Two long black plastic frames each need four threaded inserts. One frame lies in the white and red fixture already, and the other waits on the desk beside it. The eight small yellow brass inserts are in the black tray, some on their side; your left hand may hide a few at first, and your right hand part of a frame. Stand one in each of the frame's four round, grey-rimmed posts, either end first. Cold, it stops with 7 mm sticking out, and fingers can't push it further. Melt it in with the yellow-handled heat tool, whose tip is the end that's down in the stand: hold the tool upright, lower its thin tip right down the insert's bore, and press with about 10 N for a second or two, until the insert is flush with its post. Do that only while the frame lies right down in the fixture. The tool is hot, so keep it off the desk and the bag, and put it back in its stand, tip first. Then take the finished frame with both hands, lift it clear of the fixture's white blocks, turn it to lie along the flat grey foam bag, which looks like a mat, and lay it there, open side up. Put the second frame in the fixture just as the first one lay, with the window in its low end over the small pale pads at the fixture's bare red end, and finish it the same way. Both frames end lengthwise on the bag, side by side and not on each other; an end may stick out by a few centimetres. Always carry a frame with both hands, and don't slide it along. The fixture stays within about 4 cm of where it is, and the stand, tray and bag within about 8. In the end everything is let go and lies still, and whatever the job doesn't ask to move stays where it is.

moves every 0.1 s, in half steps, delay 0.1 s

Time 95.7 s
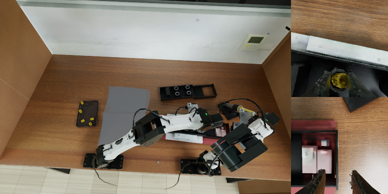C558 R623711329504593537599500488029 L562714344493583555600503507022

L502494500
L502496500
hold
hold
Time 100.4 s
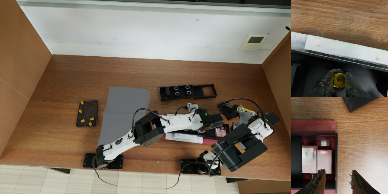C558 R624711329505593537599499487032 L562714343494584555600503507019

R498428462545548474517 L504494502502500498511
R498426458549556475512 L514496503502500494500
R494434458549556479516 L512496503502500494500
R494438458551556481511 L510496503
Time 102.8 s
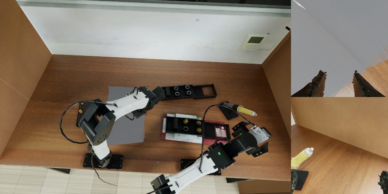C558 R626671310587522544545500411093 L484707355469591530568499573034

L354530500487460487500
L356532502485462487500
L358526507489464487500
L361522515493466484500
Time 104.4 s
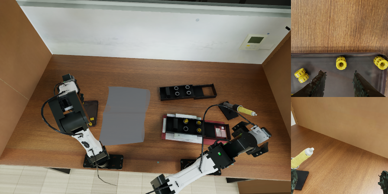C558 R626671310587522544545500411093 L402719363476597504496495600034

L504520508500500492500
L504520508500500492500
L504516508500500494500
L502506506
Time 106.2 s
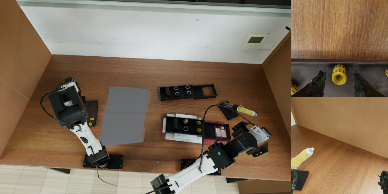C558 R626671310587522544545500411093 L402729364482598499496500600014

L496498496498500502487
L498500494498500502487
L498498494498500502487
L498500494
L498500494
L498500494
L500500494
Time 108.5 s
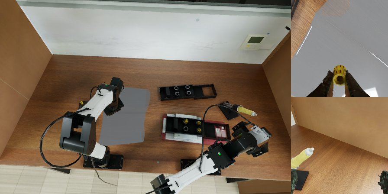C558 R626671310587522544545500411093 L465709352489598515589503545015

L683460476503586488490
L683468470499586490490
L678480461496588494490
L676480457494590496490
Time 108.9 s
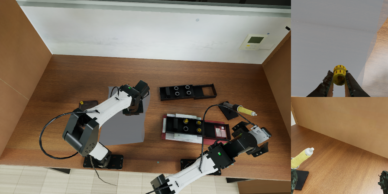C558 R626671310587522544545500411093 L494704347500598519600501498015

L674478455496590496490
L676478455496592494490
L674480453496592496490
L672480451494594496490
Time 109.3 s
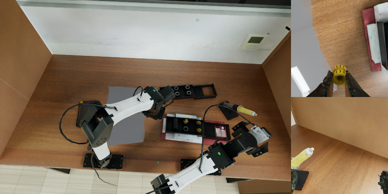C558 R626671310587522544545500411093 L521701341508598516588501453015

L672482449496596496490
L672480449496596496490
L645504444492590502490
L621530444490580507490
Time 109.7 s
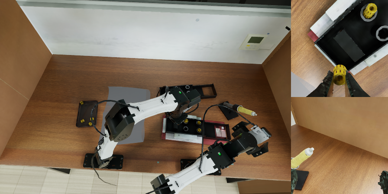C558 R626671310587522544545500411093 L547698335513599512557502418015

L584552454490556505490
L560558463490534501490
L537534474492518496490
L529512478494510494490
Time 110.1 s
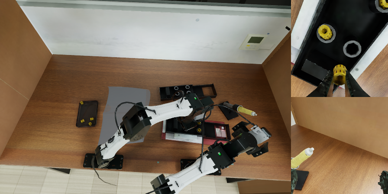C558 R626671310587522544545500411093 L554707331508599506538503408015

L525500479494506492490
L523500479494506492490
L523500479494504492490
L521500479494504494490
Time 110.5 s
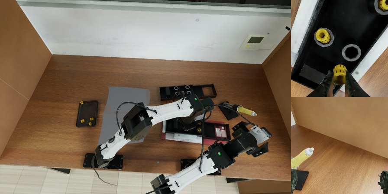C558 R626671310587522544545500411093 L555707331510599506537502407015

L517500481494504496490
L511502487
L504504494
hold
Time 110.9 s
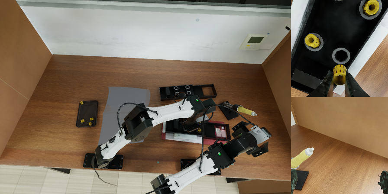C558 R626671310587522544545500411093 L558707328512599503535499407015

hold
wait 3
L496510500
L492520498
L490522497
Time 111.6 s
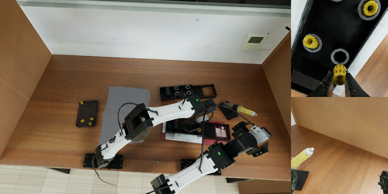C558 R626671310587522544545500411093 L559708329514599504535499406015

L482518495498500506490
L488506497
L490504497
L490504497
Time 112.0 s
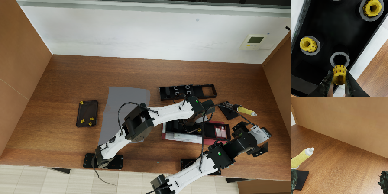C558 R626671310587522544545500411093 L558710328512599503535499407015

L490504497
L490504497
L494498498
L498494500
L498492500
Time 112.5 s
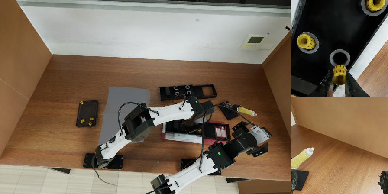C558 R626671310587522544545500411093 L557711328510599503535499407015

L498492500
L500492500
L502490502
L502490502
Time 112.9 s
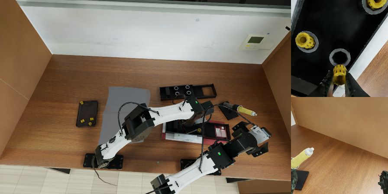C558 R626671310587522544545500411093 L556711328510599502535499407015

L502490502
L502492502
L502494502
hold
hold
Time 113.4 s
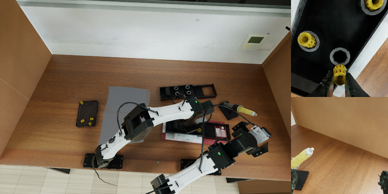C558 R626671310587522544545500411093 L557710328511599503535499407015

hold
L506508504
L512516505
L512522505
L510528505
L506532504
L502538502498500506490
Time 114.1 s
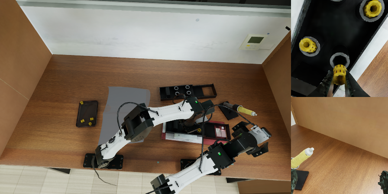C558 R626671310587522544545500411093 L559710329514599504535499406015

L500538500496500508490
L498540500497500510490
L498540500496500508490
L500538500498500508490
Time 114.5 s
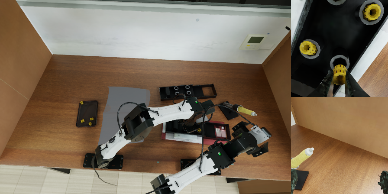C558 R626671310587522544545500411093 L559711329514599504535499406015

L502536502498500506490
L504538502498500506490
L502538500498500506490
L500534500496500508490
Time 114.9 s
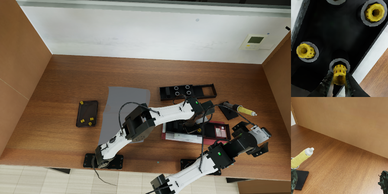C558 R626671310587522544545500411093 L559712329513599504535499406015

L498532500496500508490
L498530500498500506490
L498520500
L498520500
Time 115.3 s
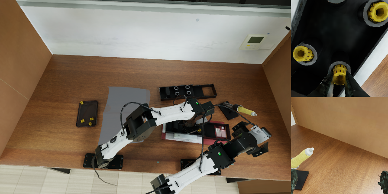C558 R626671310587522544545500411093 L559714329512599503535499406015

L500520500
L500520500
L500518500
L498518500
L498518500
L498518500
L498518500
L498518500
L498518500
L498504500
L498492500500500500490
L500492500
L500492500
L498494500
L498492500
L496494500
L498492500
L496496500
L496500500
L496502500500500502490
L496506500
L496510500
L496514500498500504490
L496518500
L498522500
L496522500
L496522500
L496522500
L496522500
L496522500
L496522500
L496522500
L496522500
L496522500
L496522500498500506490
L496522500
L498522500
L498522500
L498508500500500502490
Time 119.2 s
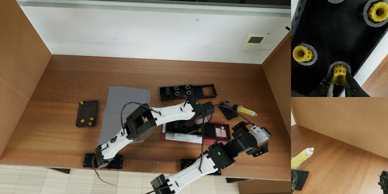C558 R626671310587522544545500411093 L559714329511599503535499406015

L498496500500500500490
L496492500
L498490500
L496490498
L496490498
L494490498
L494490498
L494490498
L494490498
L496490498
L494490498
L496490498
L496490498
L496490500
L498490500
L498490500
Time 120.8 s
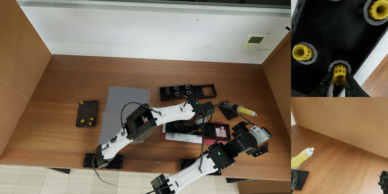C558 R626671310587522544545500411093 L559714329511599503535499406015

L500490500
L500492500
L500492500
L500492500
L500492500
L502494502
L502496502
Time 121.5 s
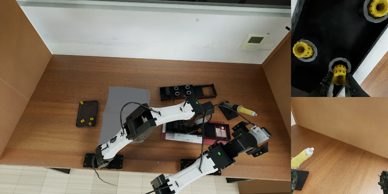C558 R626671310587522544545500411093 L558714329511599503535499406015

L504496502
L502496502
L502496502
L502498502
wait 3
L504502502
L504506502
L504508502
L504512502
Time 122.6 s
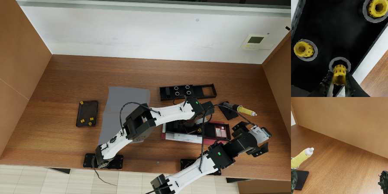C558 R626671310587522544545500411093 L558713329511599503535499406015

L502514502
L500516500
L498518500
L496520500
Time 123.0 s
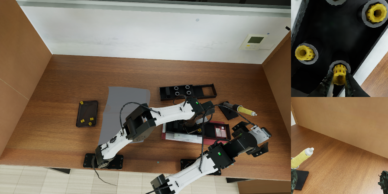C558 R626671310587522544545500411093 L559713329513599504535499406015

L496524498498500506490
L496528498498500506490
L496526500498500506490
L496526498498500506490
L496526498498500506490
L496526500498500506490
L496526498498500506490
L496526498498500506490
L496526500498500506490
L496524498498500506490
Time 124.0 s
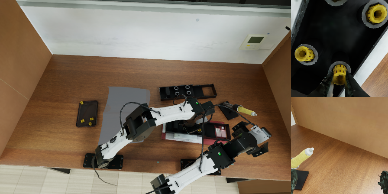C558 R626671310587522544545500411093 L559714329513599504535499406015

L496522498498500506490
L496520500498500506490
L496520500
L498518500
L502506500
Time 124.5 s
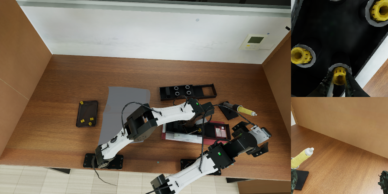C558 R626671310587522544545500411093 L559716329510599503535499406015

L502504500
L502504500
L502504502
L502504500
L502504500
L502504500
L502504500
L502504500
L502504500
R507498528519508519500 L502504500500500500519
R513498553538514538500 L502504500500500500519
R520508573551524555481 L502504500498500500514
R528506567559538561481 L502506494
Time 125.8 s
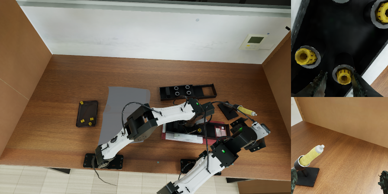C558 R626675319581533548546515412084 L559716330510599505535502406032

R526514571564544565491 L502506492
R522518577566544567500 L502506494
R508538582564542571500 L508474496496500496500
R498556584562542573500 L514444497498500494500
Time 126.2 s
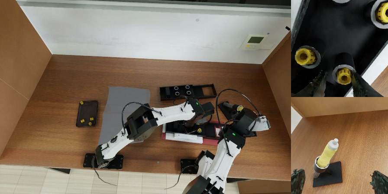C558 R629683332574551544518548414075 L559716330510599505535501406032

R506554576551534557500 L508442498498500496500
R520542569540526540500 L504440500502498494500
R517514547529516522500 L506440502503498490500
R508494530519508511500 L506440502505498488500
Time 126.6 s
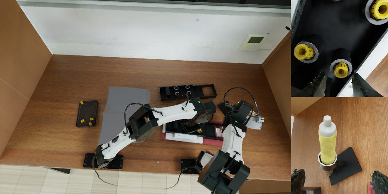C558 R630694341566561543492563422075 L558714329507600502535500406032

R503480518514504503500 L516438505512498467500
R505478516510502499500 L520434509519498451500
R505478516508500500500 L508428504523498441516
R505478516506500500500 L502418502525498437516
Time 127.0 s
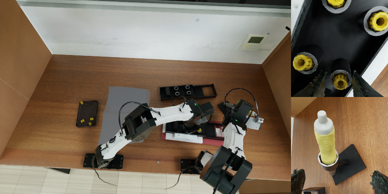C558 R631695343565562544488566426075 L562715330525596509535500406039

R503484512 L492422498525498437540
R500492506 L486434495525498439540
L478442491525498441530
L471444489523498441511
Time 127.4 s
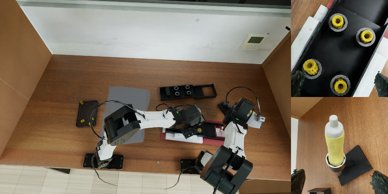C558 R631692344565560545488568427075 L563711331554582520535500406086

L467444488523498443500
L463444488523498443500
L461448486521498447500
L457452484519496449500
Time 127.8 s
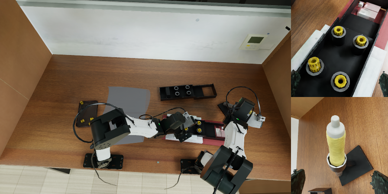C558 R631692344565560546488568427075 L559709329578556529535500406093

L455454484519496451500
L455456484518496453500
L455462484518498457500
L455476486516496461500
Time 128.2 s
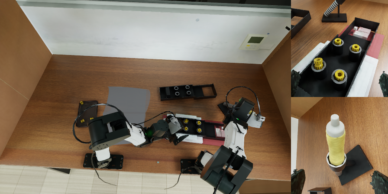C558 R631692344565561546488568427075 L553703327590526534535500406093

L465494490507496480500
L482496497502496492500
L494478502502496494500
L498470504504496492500
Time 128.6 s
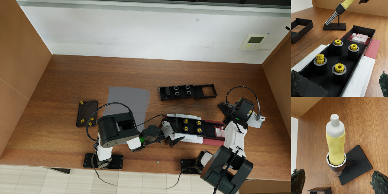C558 R631692344565561546488567427075 L549705325593516534535501406093

L498470504502496492500
L498470504502496492500
L498472502502496492500
L498474502502498492500
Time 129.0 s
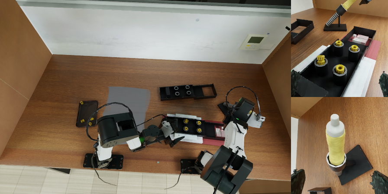C558 R631692344565561546488567427075 L549704325592515535536501407093

L498480502
L500488502
L500494502
hold
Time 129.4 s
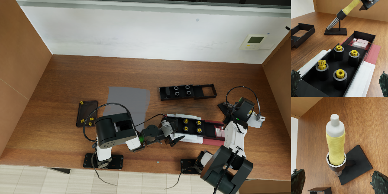C558 R631692344565561546488567427075 L549702325593513536536500407093

hold
hold
hold
R519516517500498500486
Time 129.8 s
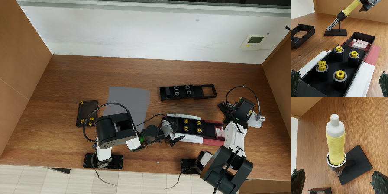C558 R631692344565561546488567427075 L549701325593512536536500407093

R538532534502496500486
R548544542500496500487
R548546536498494500493
R546538532
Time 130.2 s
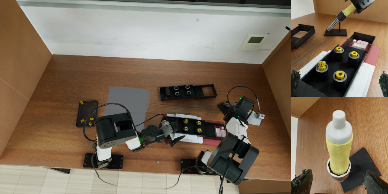C558 R637699351564561547488568428056 L549701325593512536536500407093

R544534528
R535524520
R527518513
R518506505
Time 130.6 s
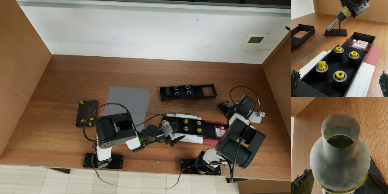C558 R642704355564561547489568427055 L549701325593512536536500407093

R512500501
R510498497500498498460
R510498497500498498460
R510498497500500498466
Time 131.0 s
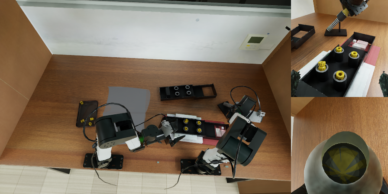C558 R643705356563561547489567427026 L549701325593512536536500407093

R510498497500500498475
R508498498500500498475
R508498498500500498475
R506498496
